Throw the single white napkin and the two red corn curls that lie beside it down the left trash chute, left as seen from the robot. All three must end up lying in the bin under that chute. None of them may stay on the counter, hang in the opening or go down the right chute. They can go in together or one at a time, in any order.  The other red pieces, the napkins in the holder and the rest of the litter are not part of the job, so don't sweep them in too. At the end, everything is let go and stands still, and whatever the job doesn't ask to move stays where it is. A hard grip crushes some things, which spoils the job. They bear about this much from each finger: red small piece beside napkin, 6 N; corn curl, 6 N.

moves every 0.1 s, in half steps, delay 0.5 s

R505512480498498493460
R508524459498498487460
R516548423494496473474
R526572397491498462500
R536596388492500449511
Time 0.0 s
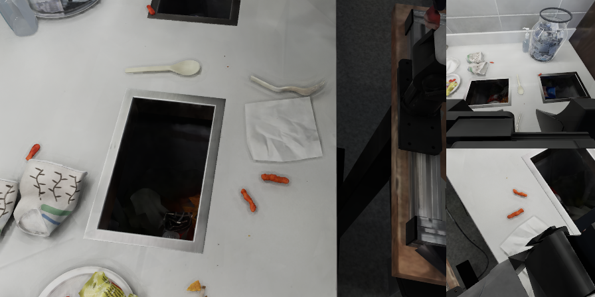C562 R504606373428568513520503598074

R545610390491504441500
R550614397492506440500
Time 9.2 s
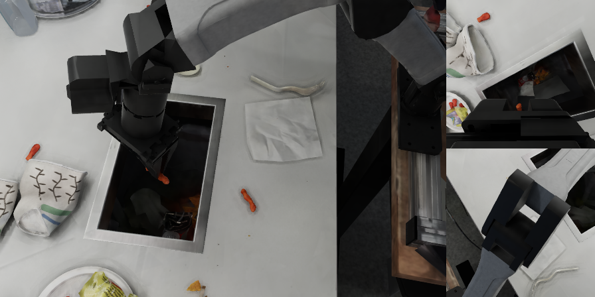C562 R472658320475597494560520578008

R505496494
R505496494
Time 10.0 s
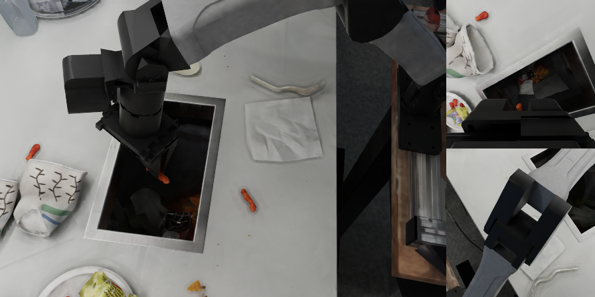C562 R473657319479598493561518577008

hold
hold
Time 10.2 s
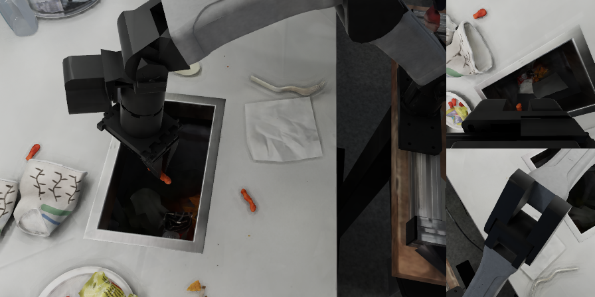C562 R473657319479598493561518577008

R497498500500500503526
R497496500500500503526
R518494495500508500515
R539490489498514496500
R580484480498526490500
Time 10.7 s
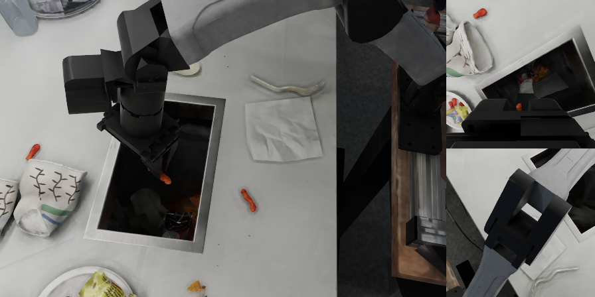C562 R473657319479598493561518577008

R607466467498536490500
R617446457498542496500
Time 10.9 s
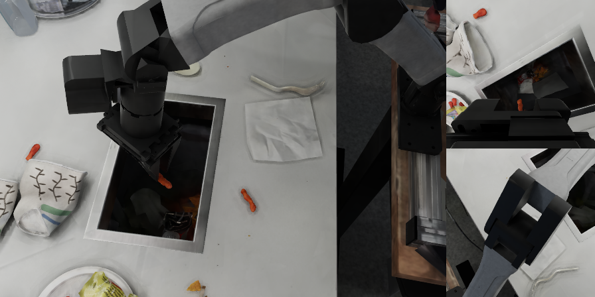C562 R473657319479598493561518577037

R611442454497546500500
R596460462497546500500
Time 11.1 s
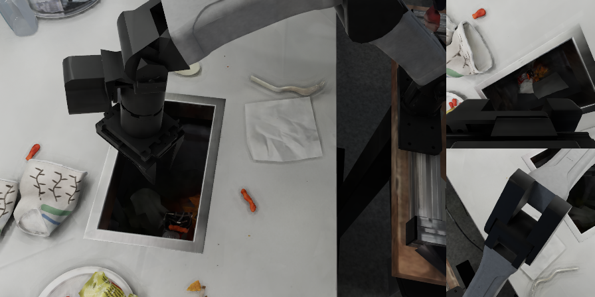C562 R475659319482598494564517575034

R584484473499546499500
R550500486499536501500
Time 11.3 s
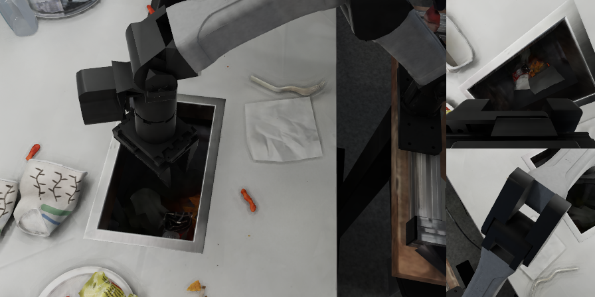C562 R485661318491599496570510570034

R522504493500526506500
R496494496498516511500
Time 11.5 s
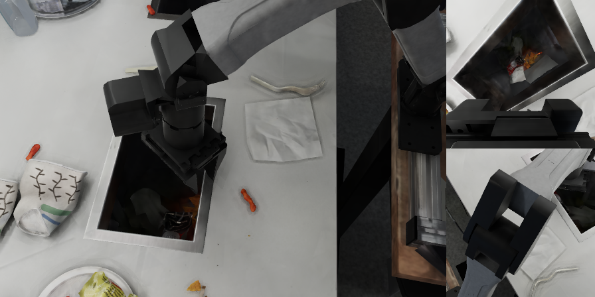C562 R498656313494600496578507562034

R484486497497510516500
R489484498497504516500
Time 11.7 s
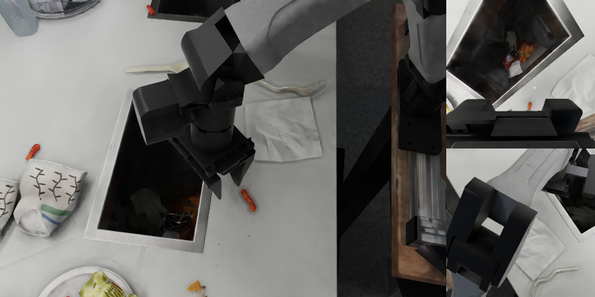C562 R506656311497600497584504554034

R492484500498502514500
R493484502499500513500
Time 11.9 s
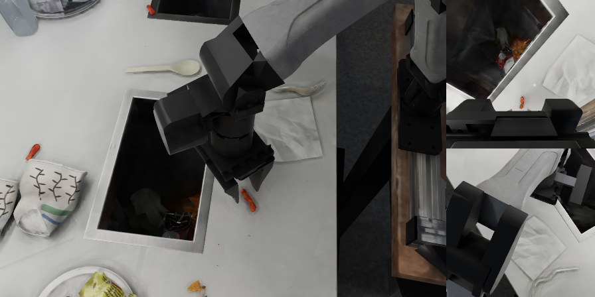C562 R509658310500600499588501548034

R493482502499500513500
R494484500501500511500
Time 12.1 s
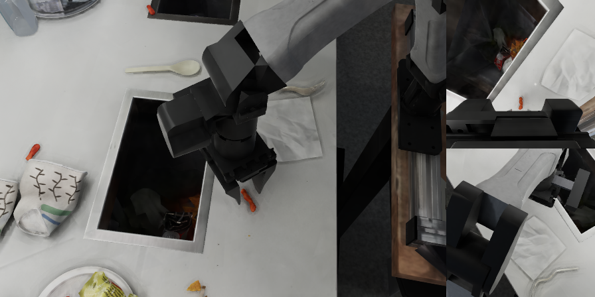C562 R508658310499600498589502546034

R496490499500500508500
hold
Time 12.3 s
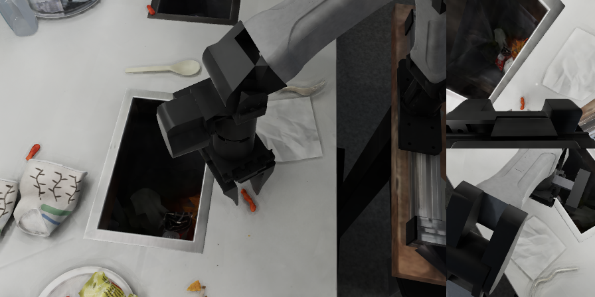C562 R508659310499600498589502546034

R500504503
R502504504
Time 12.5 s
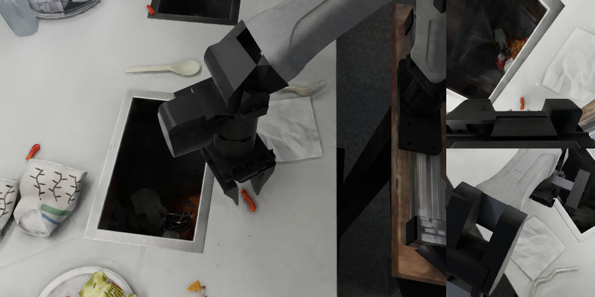C562 R508658310497600497589504545034

R502504504
R501502501
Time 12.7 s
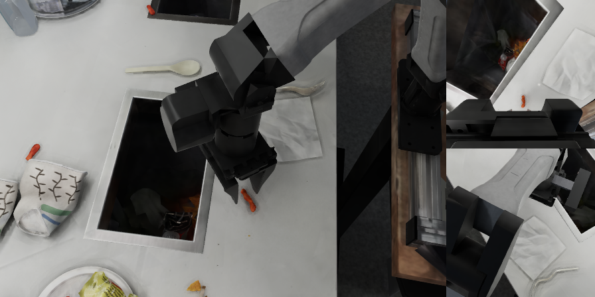C562 R507656309493600496589508545034

hold
hold
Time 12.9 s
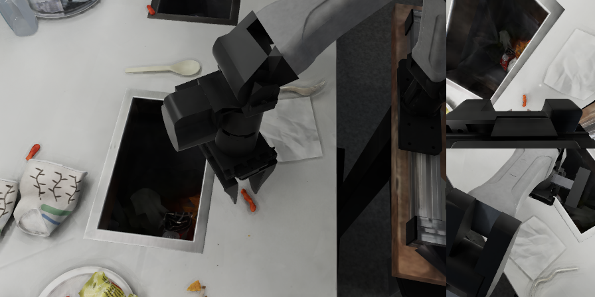C562 R507656309492600497589508545034

hold
R506516503503500494500
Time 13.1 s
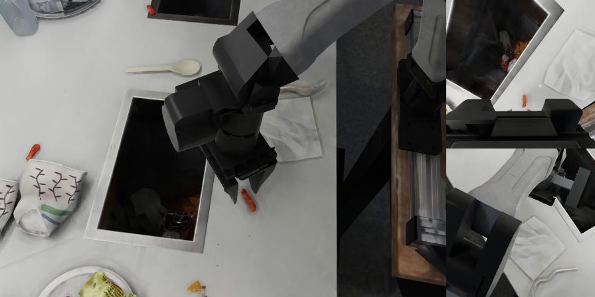C562 R507656309492600497589508545034

R510532504504500490500
R514546505505500486500
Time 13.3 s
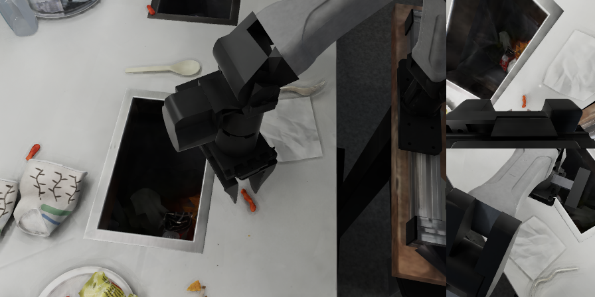C562 R507656310492600497589508545034

R517560508507498480500
R516558506506498481500
R514548505505498486500
R510530504504500490500
R506522503501500493500
R506522503501498493500
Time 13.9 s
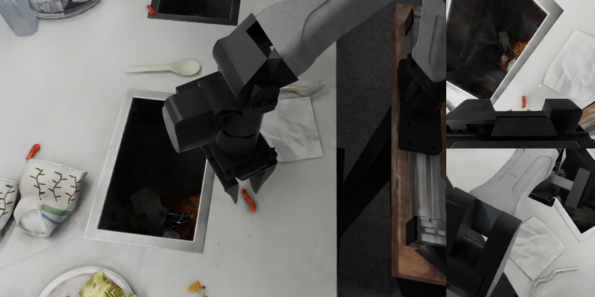C562 R508658310495600498589506546034

R506522503501498493500
R506522503501500493500
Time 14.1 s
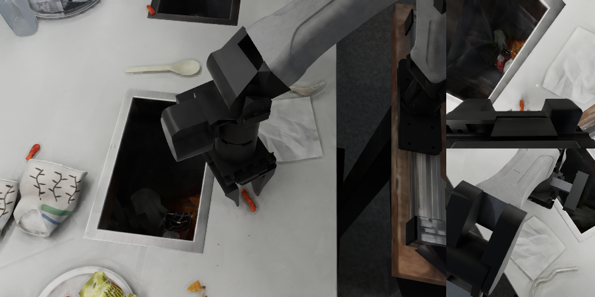C562 R509661310498600500589502546034

R506522503501500493500
R504518501503500494500
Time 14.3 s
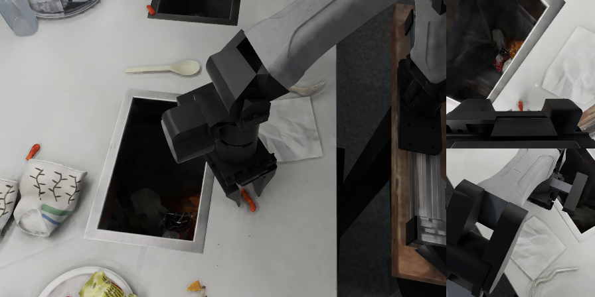C562 R509662310499600500589501546034

R504512501
R503506500
R500500500
hold
R500500500500500500474
